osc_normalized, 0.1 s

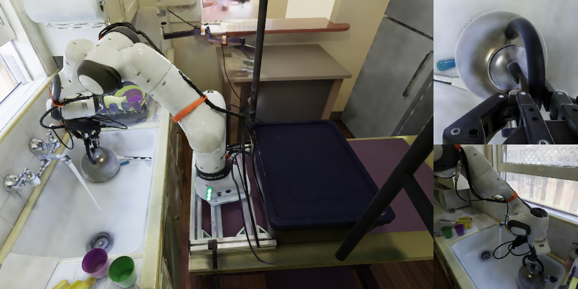R 599 -309 52, 20 5 -98, 96 20 21, 19. Camera 4 626 862, -4 -74 -67, -100 5 0

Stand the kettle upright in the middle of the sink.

[-0.004, 0.003, 0.090, 0.000, 0.000, 0.000, 1.00]
